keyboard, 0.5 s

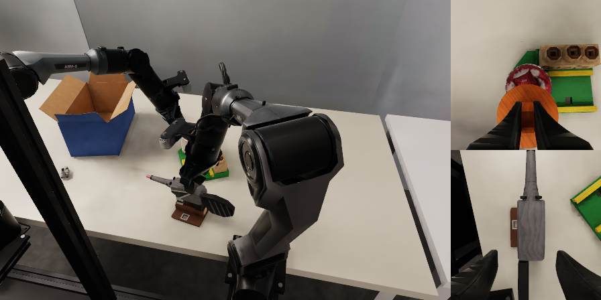R -61 501 498, -24 97 6, 40 4 92, 60. L -121 508 729, 44 89 11, 27 -2 -96, 12. Camera 630, 1 64 77, 100 -1 0

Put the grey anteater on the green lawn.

R> f3 q1 x1 L> x12
